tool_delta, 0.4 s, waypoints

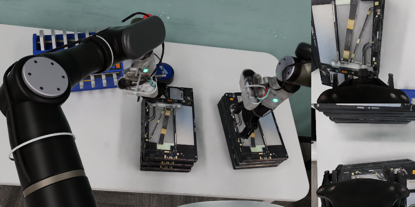R 346 770 435, -20 98 0, -2 0 100, 69. L 100 786 503, 27 96 -3, -96 27 0, 0. Camera 932, 11 84 53, 99 -13 0

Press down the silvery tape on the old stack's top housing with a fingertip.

R562491499500500499501 L502474523490497501500
